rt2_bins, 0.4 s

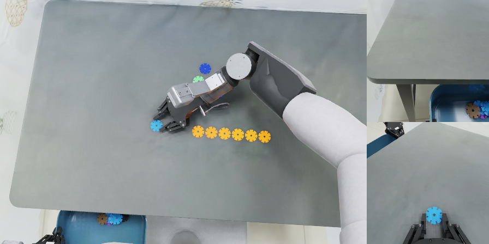R 360 76 13, -40 74 -54, 87 49 3, 26. L 71 340 -61, 74 -6 -67, -1 -100 7, 3. Camera 147 6 854, 25 2 -97, 4 -100 -1

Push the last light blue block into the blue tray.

0 92 157 128 129 128 153 161 128 128 128 128 128 128 255
